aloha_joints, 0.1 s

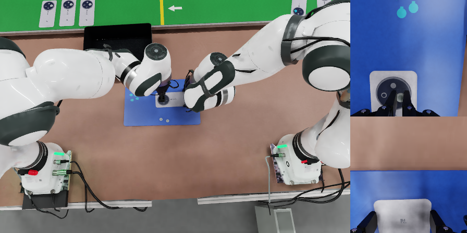R joints 47 25 15 -139 43 180 107, 259 -72 8, 0 28 -96, -100 -1 0, 73. L joints -91 29 28 -124 -22 149 -138, 269 34 36, 1 0 -100, 100 2 1, 12. Camera -158 -8 1029, 31 -1 -95, -4 -100 0
[-1.596, 0.499, 0.482, -2.168, -0.388, 2.608, -2.407, 0.13, 0.826, 0.441, 0.266, -2.434, 0.758, 3.134, 1.870, 0.82]

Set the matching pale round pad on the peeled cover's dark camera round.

[-1.571, 0.528, 0.465, -2.125, -0.398, 2.579, -2.394, 0.02, 0.826, 0.449, 0.264, -2.432, 0.758, 3.138, 1.870, 0.66]
